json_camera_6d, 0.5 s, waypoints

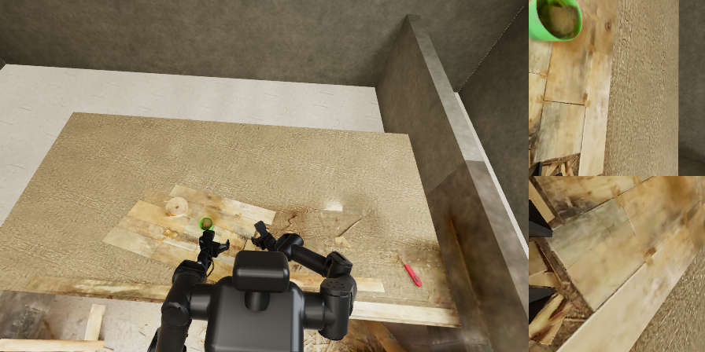R -37 331 1515, -41 -5 91, 81 -48 34, 50. L -232 305 1372, 17 -34 92, 98 19 -11, 107. Camera 1475, 2 -54 -84
{"right": {"position": [-0.037, 0.331, 1.515], "rotation": [-0.426, -0.873, -0.237, 0.807, -0.485, 0.338], "gripper": 0.050}, "left": {"position": [-0.232, 0.305, 1.372], "rotation": [0.135, -0.921, -0.367, 0.977, 0.186, -0.108], "gripper": 0.107}}

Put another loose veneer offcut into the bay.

{"right": {"position": [-0.029, 0.320, 1.500], "rotation": [-0.420, -0.874, -0.244, 0.809, -0.482, 0.337], "gripper": 0.048}, "left": {"position": [-0.232, 0.305, 1.372], "rotation": [0.135, -0.921, -0.367, 0.977, 0.186, -0.108], "gripper": 0.107}}
